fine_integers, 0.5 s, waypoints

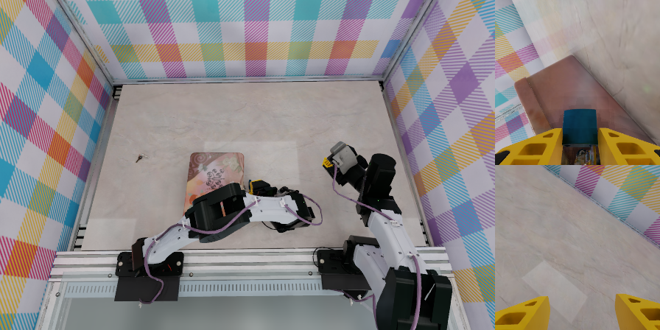R 295 -262 154, 84 38 -38, 52 -76 39, 44. L 232 -11 54, 78 47 -41, -53 13 -84, 24. Camera -121 -3 913, 45 1 -89, -1 -100 -1
29499,-26212,15358,23610,10868,17499,4377,23203,-1138,5432,-15343,13154,-4059,2411

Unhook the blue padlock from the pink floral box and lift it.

29510,-26244,15384,23620,10896,17438,4434,20727,-2109,6519,-15317,13146,-4245,0
